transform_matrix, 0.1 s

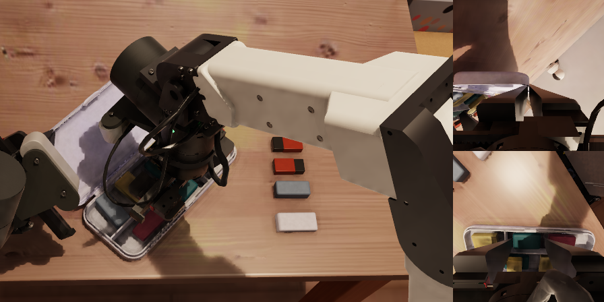R 271 -57 22, -1 -1 -100, -76 65 0, 52. L 311 98 74, 84 -28 -46, 53 57 63, 2. Camera -22 4 696, 45 -16 -88, -6 -99 15
right matrix: -0.645 -0.764 -0.006 0.271 -0.764 0.645 -0.006 -0.057 0.008 0.001 -1.000 0.022; gripper: 0.052
left matrix: -0.080 0.530 0.844 0.311 0.773 0.568 -0.283 0.098 -0.630 0.630 -0.455 0.074; gripper: 0.002

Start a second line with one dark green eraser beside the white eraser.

right matrix: -0.644 -0.765 0.005 0.274 -0.765 0.644 -0.009 -0.056 0.004 -0.010 -1.000 0.017; gripper: 0.045
left matrix: -0.079 0.530 0.845 0.312 0.772 0.568 -0.284 0.098 -0.630 0.630 -0.454 0.074; gripper: 0.000
